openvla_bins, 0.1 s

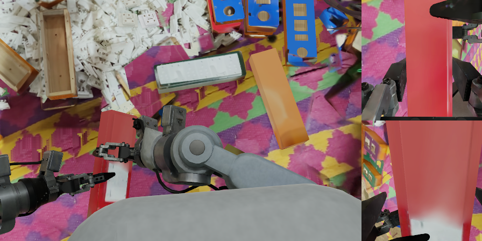R -156 84 1031, -63 10 77, 77 20 60, 101. L -170 123 1013, 75 -14 64, 63 -10 -77, 47. Camera 1201, 0 -22 -97

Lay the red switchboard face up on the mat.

128 128 128 128 128 128 245 128 128 128 128 128 128 11
